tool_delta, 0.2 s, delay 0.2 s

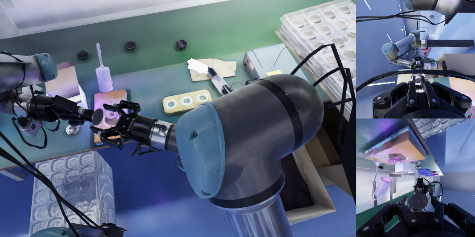R -251 583 348, -95 1 31, -31 -1 -95, 73. L -276 580 353, 98 1 -19, -1 100 0, 20. Camera 751, -3 86 50, 100 4 0

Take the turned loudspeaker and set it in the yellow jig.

R496501498500499499437 L500500500500500500480
